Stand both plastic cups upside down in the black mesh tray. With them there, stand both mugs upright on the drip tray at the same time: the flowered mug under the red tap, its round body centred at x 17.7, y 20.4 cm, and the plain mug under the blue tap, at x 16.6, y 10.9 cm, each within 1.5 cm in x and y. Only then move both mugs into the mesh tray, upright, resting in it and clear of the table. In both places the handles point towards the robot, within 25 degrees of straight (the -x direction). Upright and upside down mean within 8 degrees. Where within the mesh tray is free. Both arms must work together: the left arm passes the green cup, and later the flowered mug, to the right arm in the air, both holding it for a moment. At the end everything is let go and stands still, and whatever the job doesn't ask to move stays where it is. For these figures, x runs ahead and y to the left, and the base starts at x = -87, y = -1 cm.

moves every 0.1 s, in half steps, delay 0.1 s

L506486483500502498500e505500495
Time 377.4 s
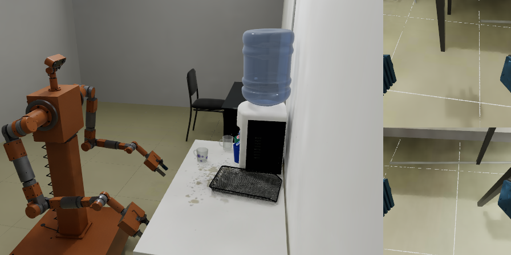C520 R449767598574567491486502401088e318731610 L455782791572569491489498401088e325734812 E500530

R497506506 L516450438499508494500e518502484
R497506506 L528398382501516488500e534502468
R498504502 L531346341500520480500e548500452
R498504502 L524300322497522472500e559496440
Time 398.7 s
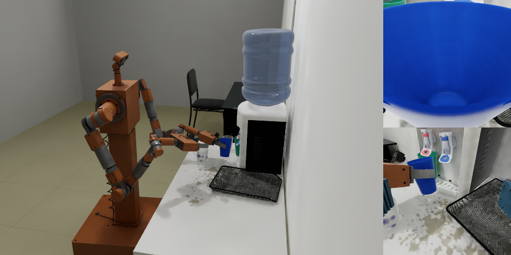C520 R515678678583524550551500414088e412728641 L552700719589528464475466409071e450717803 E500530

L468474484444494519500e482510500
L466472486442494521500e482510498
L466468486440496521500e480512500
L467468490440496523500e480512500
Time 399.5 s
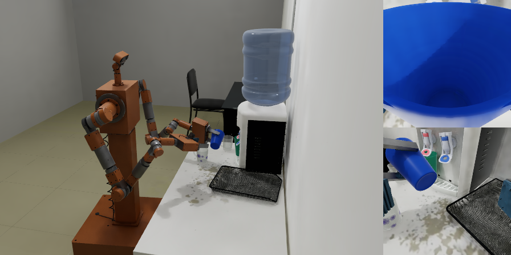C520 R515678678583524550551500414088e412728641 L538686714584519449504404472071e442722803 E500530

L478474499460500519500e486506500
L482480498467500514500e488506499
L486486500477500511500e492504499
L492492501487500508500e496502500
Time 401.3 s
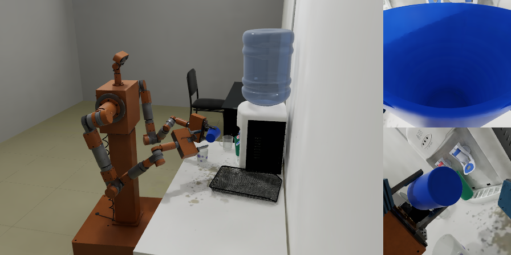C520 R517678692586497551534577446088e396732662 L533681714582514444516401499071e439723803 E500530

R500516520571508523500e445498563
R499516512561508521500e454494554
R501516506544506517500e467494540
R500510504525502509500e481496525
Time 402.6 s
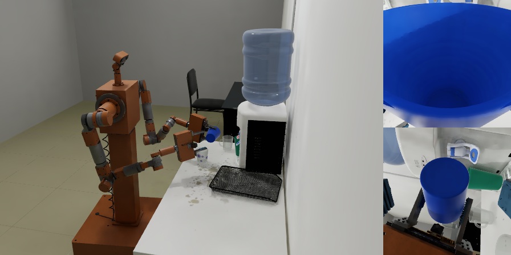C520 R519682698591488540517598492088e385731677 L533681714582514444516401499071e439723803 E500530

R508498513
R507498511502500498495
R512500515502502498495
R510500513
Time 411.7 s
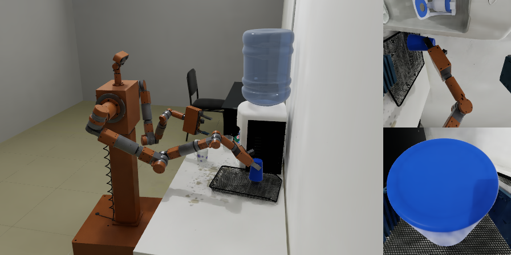C520 R588706661576564511514500401062e461693658 L527672723581513443516401499088e436724802 E500530

R500510500
R500508500
R500506500
R500506500
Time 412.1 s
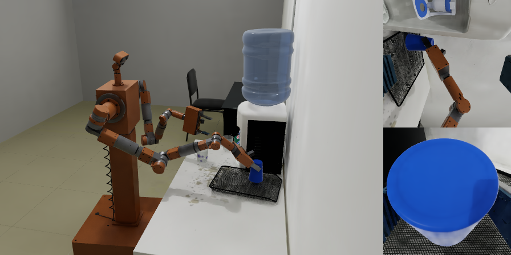C520 R588707661576564511514500401062e460693658 L527672723581513443516401499088e436724802 E500530

R500508500
R498510500
R498510500
R500510500
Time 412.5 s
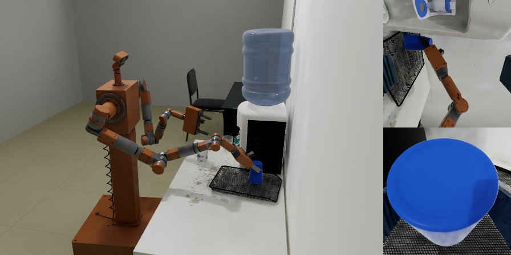C520 R588709661576564511514501401062e460694658 L527672723581513443516401499088e436724802 E500530

R500506500
hold
hold
hold
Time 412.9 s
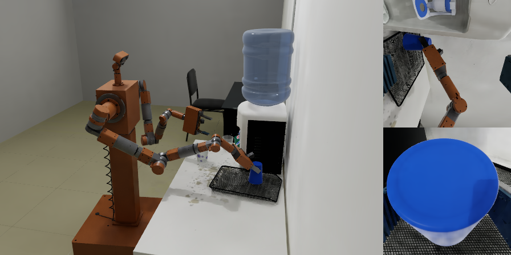C520 R588710661576564511514500401062e459694658 L527672723581513443516401499088e436724802 E500530

hold
R500502498500502500526
R500500500500502500526
R500500502500500500518
R500500500500500500505
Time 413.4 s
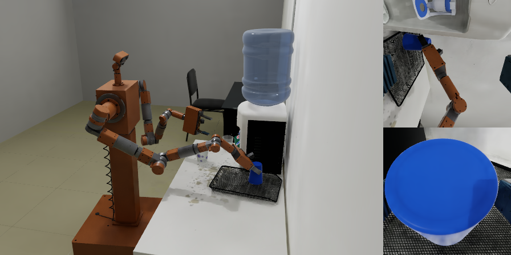C520 R588710661576564511514500401088e459695658 L527672723581513443516401499088e436724802 E500530

hold
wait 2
R496488499
R490478497
R490474499
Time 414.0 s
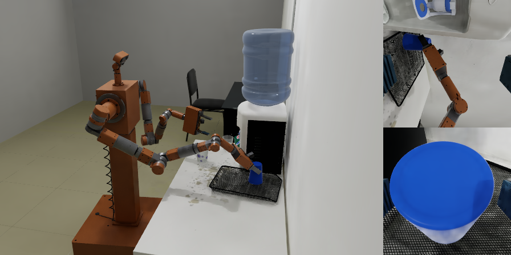C520 R586708661576564511514500401088e459695658 L527672723581513443516401499088e436724802 E500530

R494484499
R494484499
R492478499
R490474497
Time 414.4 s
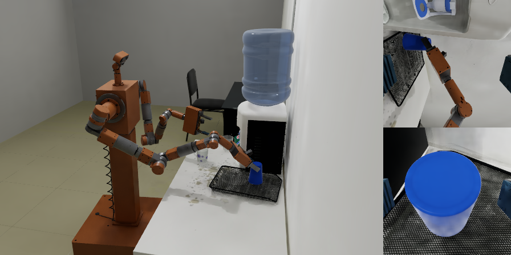C520 R584704661576564511514501401088e459694658 L527672723581513443516401499088e436724802 E500530

R494484499
R494484499
R490476499
R490474497
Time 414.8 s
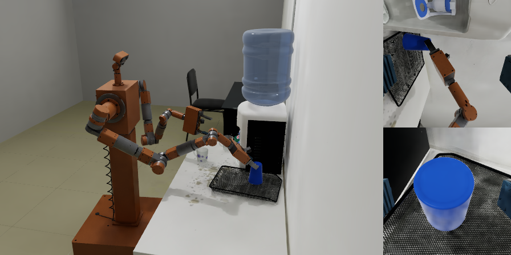C520 R583700660576564511514501401088e460694658 L527672723581513443516401499088e436724802 E500530

R494484499
R500494500
hold
hold
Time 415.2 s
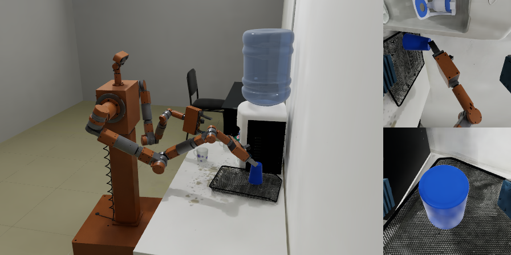C520 R582697660576564511514500401088e460694658 L527672723581513443516401499088e436724802 E500530

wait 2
L506508497506498499500e502498498
L519528490524496495500e513494494
L536550483545494488500e527486491
L552564484563490484500e541478487
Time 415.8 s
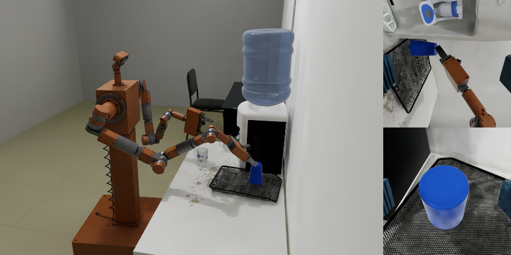C520 R582697660576564511514501401088e460693658 L532678721584520449512402482088e439722801 E500530

L563572490576488483500e550470484
L571568503586488479500e554466483
L577558519592486479500e556462481
L575544533592484481500e556458479
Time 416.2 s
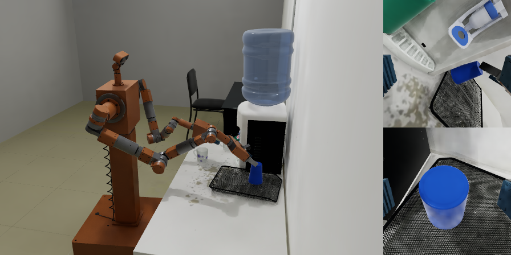C520 R582697660576564511514501401088e460693658 L547694723592532477505433426088e449715797 E500530

L570524542588484481500e552458482
L562508545579484484500e546460484
L549496542565484488500e537464485
L534488534549488490500e527472489
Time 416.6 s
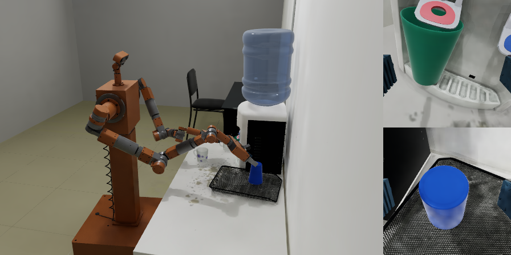C520 R582697660576564511514501401088e460693658 L560698733596526508511487402088e459708794 E500530

L519492520530494494500e515484494
L507498505510498499500e506494497
hold
hold
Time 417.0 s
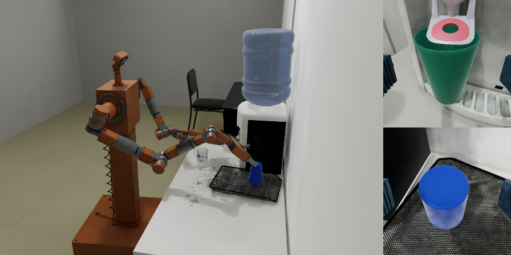C520 R582697660576564511514501401088e460693658 L563697735596523513514500401088e462705793 E500530

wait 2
L510504503500500502500
L521510504501500506500
L525512505499500506500
L525510505499500506500
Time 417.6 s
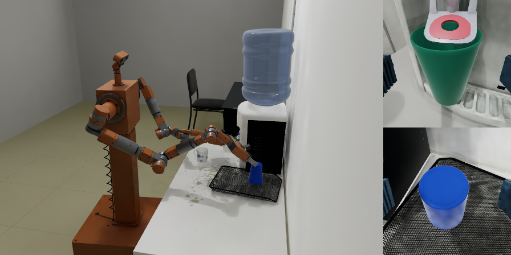C520 R582697660576564511514501401088e460693658 L566698735596525513514500401088e462704792 E500530

L514504502e495498489
L512504503500500502500e493498489
L514510502499500504500
L512506503499498504500
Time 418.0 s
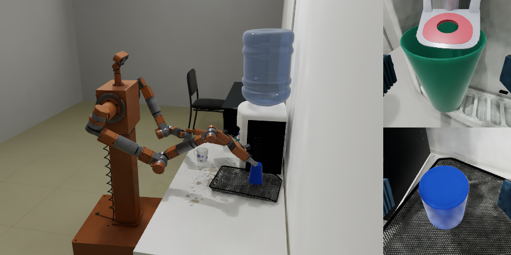C520 R582697660576564511514501401088e460693658 L569700735595529513514500401088e463702791 E500530

L512504503
L514506502
L514506502500500502500
L512504503
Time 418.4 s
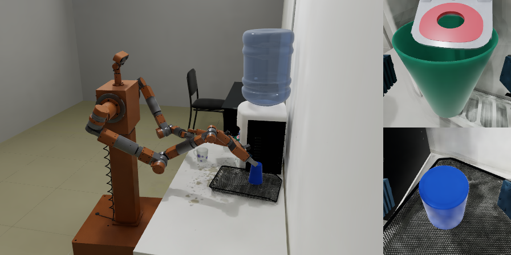C520 R582697660576564511514501401088e460693658 L572701736594530514515500401088e464701791 E500530

L510502503
L508504501
L508504501
L508502501
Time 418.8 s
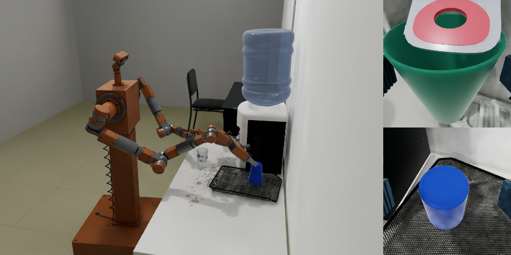C520 R582697660576564511514501401088e460693658 L574702736594530514514500401088e465700791 E500530

L508502501e513494508
L508502503e513494508
L506500503
L506502501
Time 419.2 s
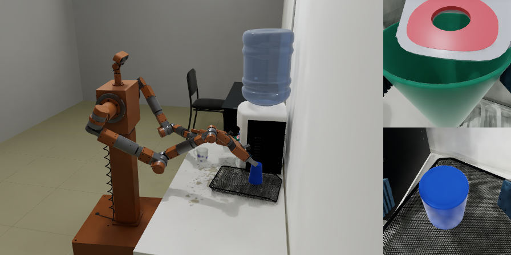C520 R582697660576564511514501401088e460693658 L575702737594531514515500401088e467699792 E500530

L508502501
L506502501
L506504501
L508504501
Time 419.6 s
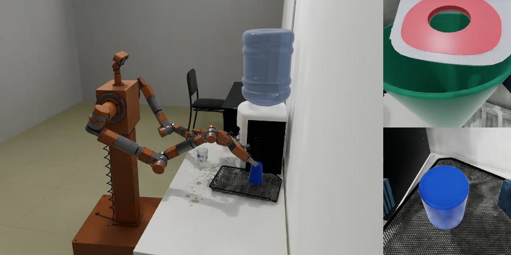C520 R582697660576564511514501401088e460693658 L577703736594530514514500401088e467698792 E500530

L508502501
L506502501
hold
hold
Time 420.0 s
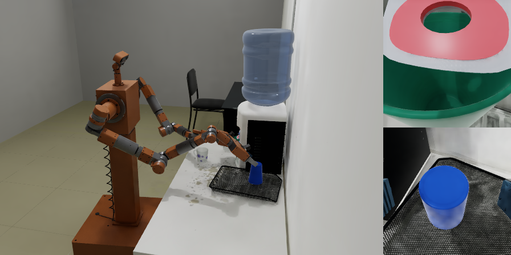C520 R582697660576564511514501401088e460693658 L578703736594530514514500401088e468698792 E500530

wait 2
L500500500500500500495
L500500500500500500495
L500500500500500500492
L500500500500500500492
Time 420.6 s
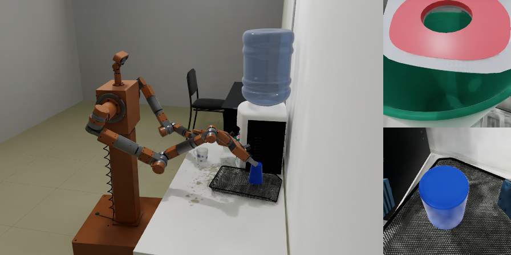C520 R582697660576564511514501401088e460693658 L578703736594530514514500401081e468698792 E500530

L500500500500500500492
L500500500500500500492
L500500500500500500492
L500500500500500500492
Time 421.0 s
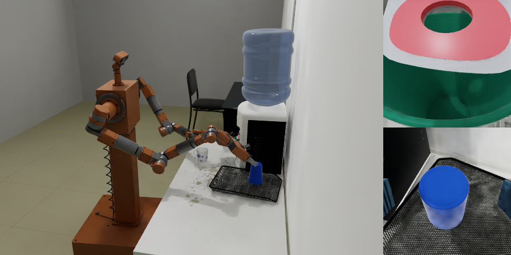C520 R582697660576564511514501401088e460693658 L578703736594530514514500401074e468698792 E500530

L500500500500500500495
L500500500500500500495
L490498499497504506506
L477494497493508511500
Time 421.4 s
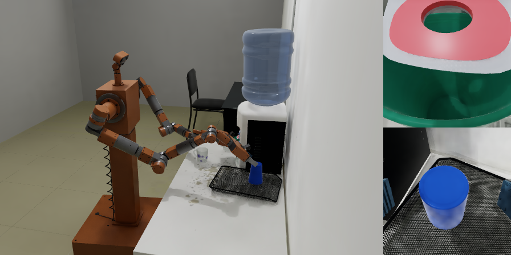C520 R582697660576564511514501401088e460693658 L577703736594532512513499401074e467698792 E500530

L481496496495506507500
L481498496495506507500
L475498495493506511500
L484498498497504506500
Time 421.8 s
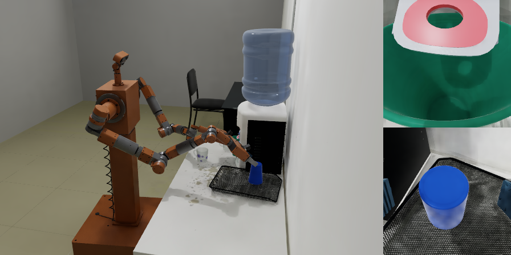C520 R582697660576564511514501401088e460693658 L573702735592539505508495400074e466701793 E500530

L483498496497506506500
L475502493493508511500
L483502496495504507500e503504512
L485504496497504504500e506504513
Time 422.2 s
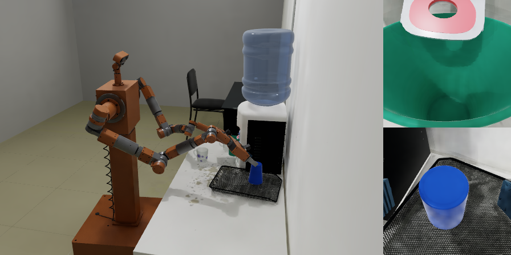C520 R582697660576564511514501401088e460693658 L569703735589545501505492400074e465703795 E500530

L481506496497508506500
L486504498499504504500
L487504496498504502500
L483506492498506502500
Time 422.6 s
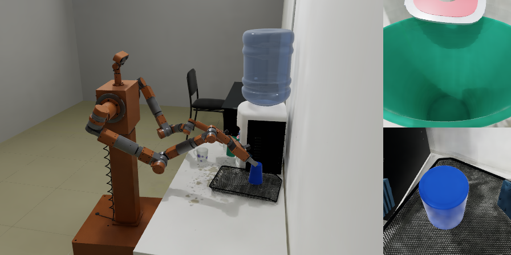C520 R582697660576564511514501401088e460693658 L566703734588548496501490400074e464704796 E500530

L485506496
L487504496500504498500
L485500494502506498500
L487502494502504498500
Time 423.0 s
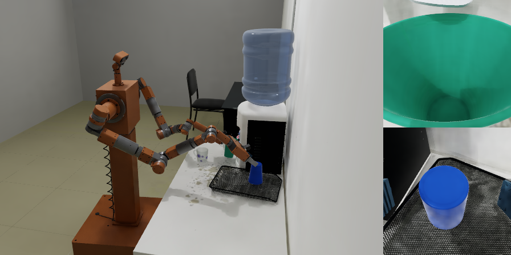C520 R582697660576564511514501401088e460693658 L562704733588547493498491400074e463706798 E500530

L489498493501504494500
L489496495503504494500
L491496495503502494500
L493496495501502494500e481512492
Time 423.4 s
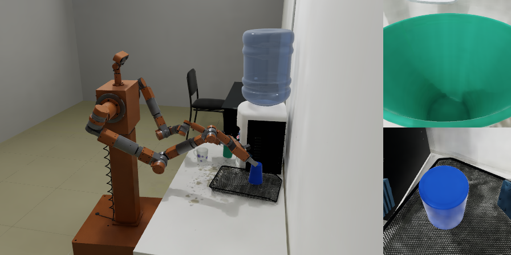C520 R582697660576564511514501401088e460693658 L560703732590543492495493400074e461708799 E500530

L491492493505504489500e477516495
L487490492506504487500
L489488491506504485500
L489484489508504483500
